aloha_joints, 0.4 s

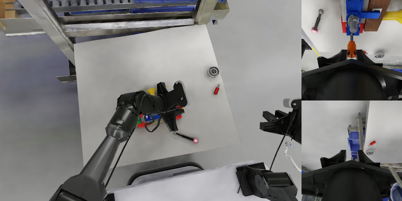R joints -12 47 -43 3 57 -5, 208 -325 150, 56 -6 -82, 10 99 0, 27. L joints -34 105 -81 -42 53 73, 296 -45 108, 1 -66 -75, 100 5 -3, 17. Camera 161 84 750, 27 -6 -96, -19 -98 1
[-0.596, 1.835, -1.420, -0.734, 0.927, 1.270, 0.20, -0.201, 0.821, -0.755, 0.051, 0.996, -0.079, 0.32]

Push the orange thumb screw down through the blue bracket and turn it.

[-0.591, 1.840, -1.420, -0.735, 0.930, 1.277, 0.00, -0.201, 0.821, -0.755, 0.051, 0.996, -0.079, 0.30]
